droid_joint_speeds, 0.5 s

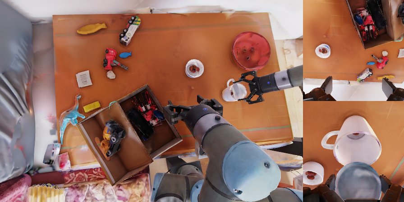R joints 115 -77 116 -146 -59 -59, 393 99 148, 0 58 -82, -100 0 1, 81. L joints 72 -126 111 -103 -82 -14, 374 446 430, 48 0 -88, 2 100 1, 88. Camera 335 601 964, 10 -11 -99, -19 -98 9

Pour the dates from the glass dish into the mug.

[0.09, -0.02, -0.14, 0.24, -0.22, 0.04, 0.54, 0.00, 0.00, 0.00, 0.00, 0.00, 0.00, 0.00]
